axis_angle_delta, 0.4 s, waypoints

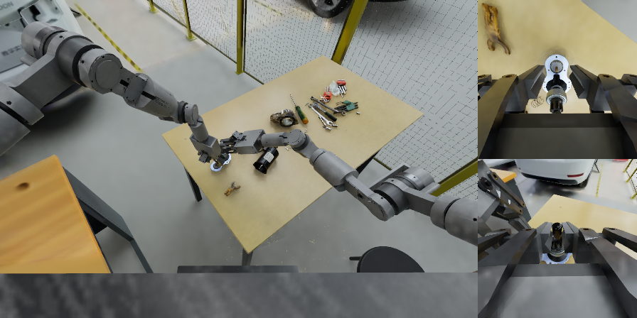R 703 64 115, 39 72 -58, 88 -47 0, 15. L 645 100 68, 17 -9 -98, 48 88 0, 41. Base. Camera 108 -1 869, 57 0 -82, 0 -100 0

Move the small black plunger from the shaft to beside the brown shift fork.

right position: 0.1 -0.2 -0.1; rotation: -0.79 -0.55 -0.28 0.3; gripper: 0.0
left position: 0.4 -0.1 -2.4; rotation: 0.11 -0.07 -0.99 0.9; gripper: 4.2
base: 0.0 0.0 0.0
